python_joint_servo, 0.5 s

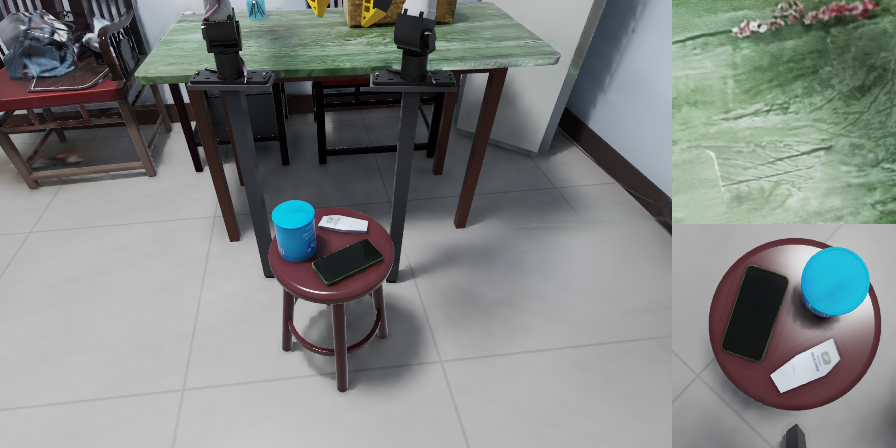R joints 146 72 73 -66 0 0, -234 -71 229, -35 24 -91, 57 82 0, 94. L joints 12 77 97 -82 7 11, 280 268 314, 47 -2 -88, -2 -100 1, 94. Camera -982 -116 427, 73 7 -68, 7 -100 -2
right.servo_j([2.551, 1.258, 1.281, -1.158, 0.003, 0.008])
right.gripper.move(0.094)
left.servo_j([0.208, 1.348, 1.693, -1.436, 0.115, 0.192])
left.gripper.move(0.094)

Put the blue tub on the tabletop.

right.servo_j([2.538, 1.357, 1.229, -0.988, 0.000, 0.004])
